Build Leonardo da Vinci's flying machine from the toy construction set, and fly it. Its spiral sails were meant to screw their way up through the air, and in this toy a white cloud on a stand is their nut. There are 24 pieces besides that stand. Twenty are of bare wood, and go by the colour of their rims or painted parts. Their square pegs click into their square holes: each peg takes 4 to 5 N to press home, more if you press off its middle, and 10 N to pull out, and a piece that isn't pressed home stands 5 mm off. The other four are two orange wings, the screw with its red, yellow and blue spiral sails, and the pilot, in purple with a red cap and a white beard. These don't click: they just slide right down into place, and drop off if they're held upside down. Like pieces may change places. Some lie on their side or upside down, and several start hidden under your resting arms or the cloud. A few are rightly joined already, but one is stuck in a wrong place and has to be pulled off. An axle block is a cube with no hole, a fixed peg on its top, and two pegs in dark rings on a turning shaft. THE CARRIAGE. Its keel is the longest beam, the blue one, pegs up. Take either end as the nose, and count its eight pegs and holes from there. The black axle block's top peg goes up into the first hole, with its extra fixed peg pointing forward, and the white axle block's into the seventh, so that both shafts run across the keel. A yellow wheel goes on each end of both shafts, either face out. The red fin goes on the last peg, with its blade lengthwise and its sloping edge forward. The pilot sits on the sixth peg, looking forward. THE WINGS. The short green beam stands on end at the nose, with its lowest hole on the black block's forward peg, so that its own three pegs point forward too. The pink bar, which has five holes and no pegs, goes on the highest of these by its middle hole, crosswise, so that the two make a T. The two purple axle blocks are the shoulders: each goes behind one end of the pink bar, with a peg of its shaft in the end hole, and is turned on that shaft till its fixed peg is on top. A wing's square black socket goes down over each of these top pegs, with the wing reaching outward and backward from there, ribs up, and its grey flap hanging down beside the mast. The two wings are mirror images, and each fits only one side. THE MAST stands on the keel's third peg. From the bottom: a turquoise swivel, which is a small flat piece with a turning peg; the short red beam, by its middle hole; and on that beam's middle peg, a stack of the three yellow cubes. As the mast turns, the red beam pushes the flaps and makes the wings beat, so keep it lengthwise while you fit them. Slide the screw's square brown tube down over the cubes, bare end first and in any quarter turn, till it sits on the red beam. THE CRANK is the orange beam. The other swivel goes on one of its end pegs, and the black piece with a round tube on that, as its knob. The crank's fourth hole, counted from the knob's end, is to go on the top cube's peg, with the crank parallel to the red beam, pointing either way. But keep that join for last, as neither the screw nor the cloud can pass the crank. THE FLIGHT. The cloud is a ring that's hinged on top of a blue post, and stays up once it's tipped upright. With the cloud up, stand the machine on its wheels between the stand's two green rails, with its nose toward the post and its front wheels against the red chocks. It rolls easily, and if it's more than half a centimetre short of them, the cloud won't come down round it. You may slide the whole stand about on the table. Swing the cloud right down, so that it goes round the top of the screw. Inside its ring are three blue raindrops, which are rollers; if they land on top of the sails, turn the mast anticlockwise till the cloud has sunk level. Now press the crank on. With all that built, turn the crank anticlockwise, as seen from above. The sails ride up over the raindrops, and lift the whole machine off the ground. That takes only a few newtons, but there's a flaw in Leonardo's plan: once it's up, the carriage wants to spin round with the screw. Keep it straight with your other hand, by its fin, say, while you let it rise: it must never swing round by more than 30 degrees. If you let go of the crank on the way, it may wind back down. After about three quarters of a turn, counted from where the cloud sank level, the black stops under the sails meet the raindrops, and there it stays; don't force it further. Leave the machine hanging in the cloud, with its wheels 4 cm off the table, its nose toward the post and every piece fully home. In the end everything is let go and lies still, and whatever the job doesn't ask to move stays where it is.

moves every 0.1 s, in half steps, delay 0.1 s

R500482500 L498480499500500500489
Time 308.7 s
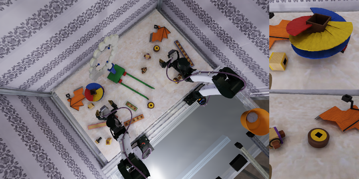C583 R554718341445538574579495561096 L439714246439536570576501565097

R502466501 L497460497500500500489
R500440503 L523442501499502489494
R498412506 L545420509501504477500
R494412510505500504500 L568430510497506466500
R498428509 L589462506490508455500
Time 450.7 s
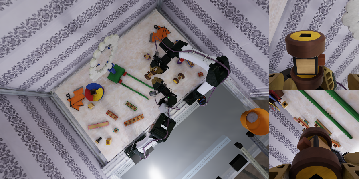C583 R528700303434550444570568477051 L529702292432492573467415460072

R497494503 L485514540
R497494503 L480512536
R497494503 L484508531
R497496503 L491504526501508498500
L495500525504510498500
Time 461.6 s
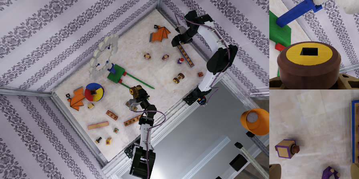C583 R578714359476597495590524537075 L497696273452514586538415535042

R576562556513478456500 L474520465460512526490
R562552547511482462500 L479522472465510523490
R553550542511484465500 L476522467461512525490
R547546537510484469500 L476526464455514525490
R541534529509490474500 L466524453450514529490
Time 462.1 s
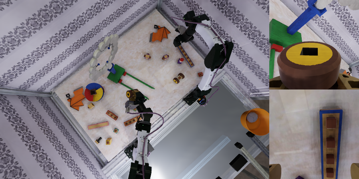C583 R585722365491600498587509548075 L491696266454524586551428547042

R534528521507494480500 L462520449449514530490
R530520514504498483500 L463528448444516529490
R528518510503500484500 L464530446441516526490
R526518509502500486500 L464526446441518524490
R528518508502502486500 L463514448442518522490
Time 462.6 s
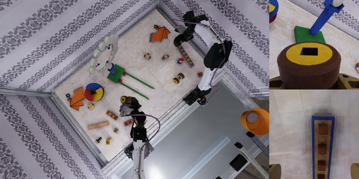C583 R586723367493600500586506551075 L482697255455542579564454561042

R526518506500502484500 L462502449445518519490
R526518506500502484500 L460500448446518517490
R526518506500502484500 L459500443444520513490
R526518506500502484500 L456502437443520509490
R525518505499502486500 L456500434445520503490
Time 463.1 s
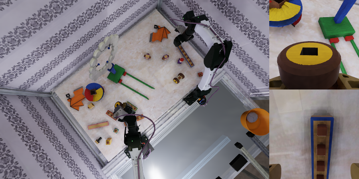C583 R586723367493600500586506551075 L473697245456559568571478566042

R525518505499502486500 L456498431446520499490
R525518505499502486500 L476500451459518497490
R525518505499502486500 L479500451461518493490
R525518505499502486500 L473504448462516489490
R522514505500502487500 L466502450465512489490
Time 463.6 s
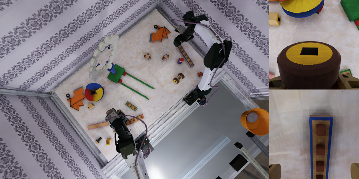C583 R587724367495600500586505551075 L464696232459575552575495565042

R517506504502502491500 L468502457468510486490
R510500503502500494500 L481504466473512485490
R506500502 L480504470477510484490
R503498503 L484502476482510485490
L487502484485508487490
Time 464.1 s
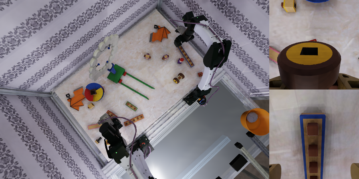C583 R589726368499600499586501551075 L456696222466586539576501565042

L491500489489508488490
L492500491491506489490
L489498491493504489490
L490498494493504489490
L488498495495504491490
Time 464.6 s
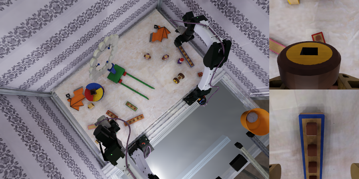C583 R589726368500600500586501551075 L454695218471589535578501563042

L490500499495504491490
L493500502496502492490
L495500506497502495490
L496500507
L495498509
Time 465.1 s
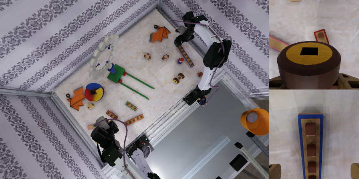C583 R589725368500600500586500551075 L453696217473590534578500562042

L495498509
L495498509
L495498509
L495498509
L496500507
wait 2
